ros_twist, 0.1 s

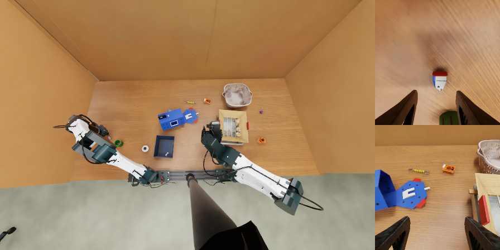R 260 -99 192, 87 3 -50, 2 -100 -2, 61. L 260 588 42, -2 -3 -100, 73 -68 1, 41. Camera 19 35 896, 35 -1 -94, -2 -100 0

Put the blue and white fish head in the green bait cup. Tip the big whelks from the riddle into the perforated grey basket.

right_twist: {linear: {x: -0.029, y: -0.140, z: 0.005}, angular: {x: 0.05, y: -0.16, z: -0.18}}
right_gripper: {position: 0.062}
left_twist: {linear: {x: 0.000, y: 0.000, z: 0.000}, angular: {x: 0.00, y: 0.00, z: 0.00}}
left_gripper: {position: 0.042}
